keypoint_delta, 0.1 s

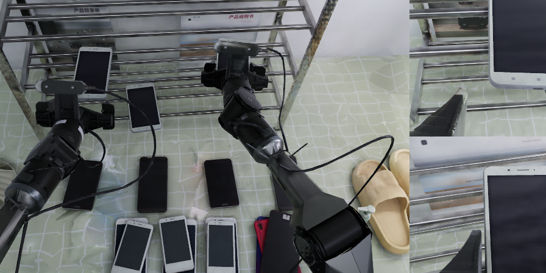R 104 648 600, 6 45 89, 100 -1 -6, 78. L -221 669 496, -4 51 86, 100 3 3, 100. Camera 903, 5 84 54, 100 -6 0

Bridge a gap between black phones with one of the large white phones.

R500500500518500499482500501 L502478505508483508499489508
